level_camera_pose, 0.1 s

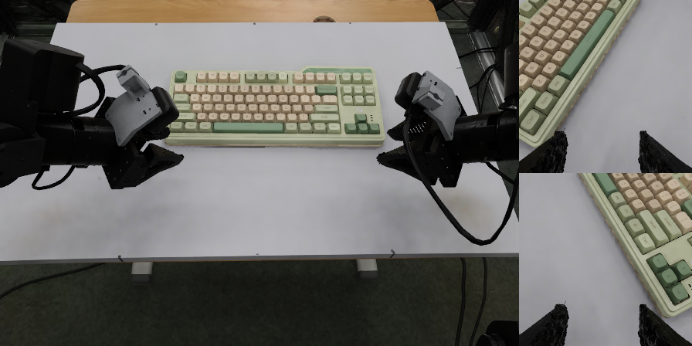R 193 470 310, -65 68 34, 46 -1 89, 46. L -122 475 311, 65 66 38, 47 5 -88, 47. Camera 589, 1 87 49, 100 -2 0
R548618328435568534546499589046 L470619328565566538547505412047

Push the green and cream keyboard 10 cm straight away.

R549613325434568531544501590087 L470613326566566536546503411088
